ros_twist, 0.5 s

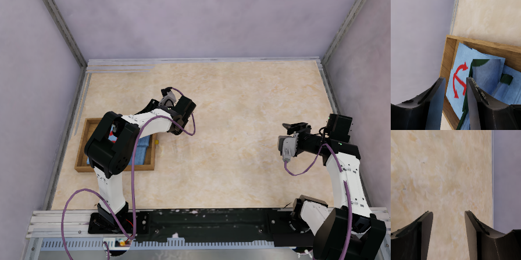R 270 -264 157, 56 69 -47, 66 -2 75, 39. L 364 256 119, 60 76 -26, 21 -46 -86, 25. Camera -181 21 949, 50 2 -86, 0 -100 -2

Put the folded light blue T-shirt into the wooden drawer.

right_twist: {linear: {x: 0.000, y: 0.000, z: 0.000}, angular: {x: 0.00, y: 0.00, z: 0.00}}
right_gripper: {position: 0.040}
left_twist: {linear: {x: -0.007, y: -0.016, z: 0.100}, angular: {x: -0.42, y: -0.01, z: -0.01}}
left_gripper: {position: 0.026}
